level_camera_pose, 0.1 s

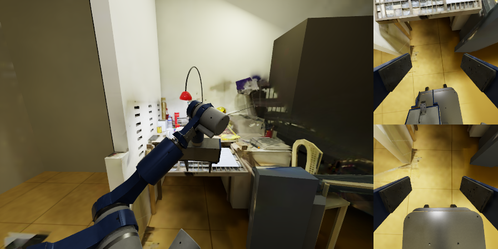R -47 600 311, 1 86 51, 100 0 -1, 86. L 46 303 483, 8 87 49, 99 0 -16, 86. Base. Head 0 13. Camera 452, 0 23 97, 100 1 0
R488650328501586551600500499086 L512576371508587549599500484086 B500500500 E500500

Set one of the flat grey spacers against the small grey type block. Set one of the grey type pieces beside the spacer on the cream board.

R488647328500586552600500499086 L512572371
